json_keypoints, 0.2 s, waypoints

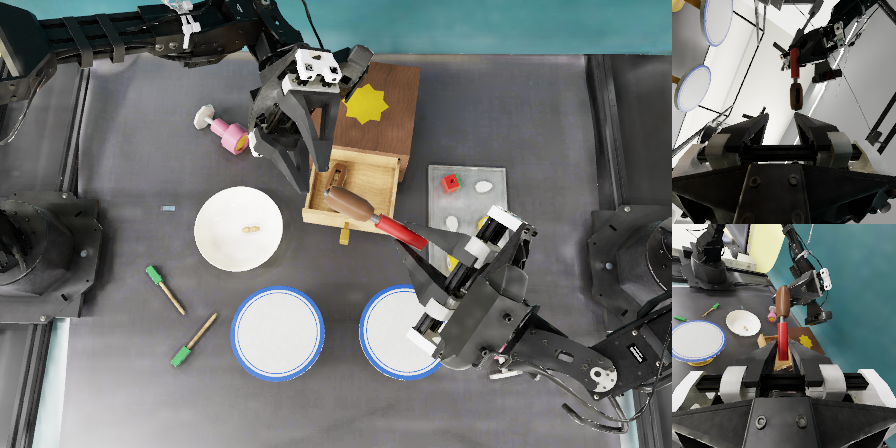R -29 -68 273, 64 70 -33, 75 -48 45, 15. L 39 35 275, -94 -34 5, 21 -46 86, 39. Camera -173 1 787, 29 1 -96, 3 -100 -1
{"right": {"points": [-105.7, -151.8, 312.6, -42.2, -60.0, 265.3, -16.1, -76.5, 280.9]}, "left": {"points": [151.7, 76.4, 269.1, 45.5, 21.6, 300.7, 32.9, 48.7, 249.3]}}

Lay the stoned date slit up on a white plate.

{"right": {"points": [-105.5, -150.0, 307.3, -35.1, -62.6, 263.7, -20.3, -72.1, 273.1]}, "left": {"points": [155.8, 67.4, 264.2, 55.5, 6.6, 303.7, 36.7, 35.4, 254.1]}}
